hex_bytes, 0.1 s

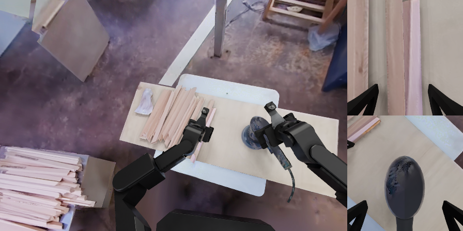R 233 772 213, -19 91 37, 90 0 44, 99. L -10 929 272, 19 90 38, 90 -1 -44, 65. Base. Camera 952, -14 93 34, 99 15 0

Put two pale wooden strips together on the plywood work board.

8008008008008008000207F07F78138047F67FA587800800800
